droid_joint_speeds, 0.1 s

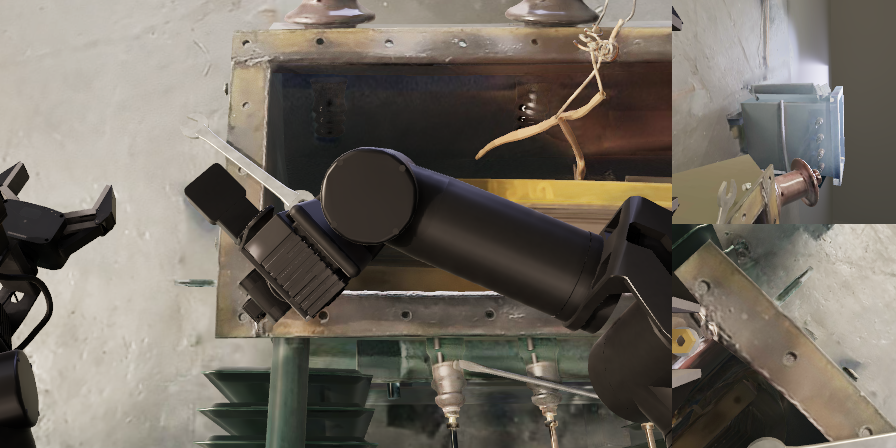R joints -78 -8 82 -75 -136 66 -63, 422 86 217, 16 16 -97, 71 -70 0, 42. L joints -4 12 16 -108 3 36 -32, 568 336 237, 93 -26 -25, -27 -96 1, 107. Camera 183 18 1007, 38 0 -93, 0 -100 0

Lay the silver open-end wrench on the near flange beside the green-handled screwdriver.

[0.00, 0.00, 0.00, 0.00, 0.00, 0.00, 0.00, 0.59, 0.00, 0.00, 0.00, 0.00, 0.00, 0.00, 0.00, 0.00]
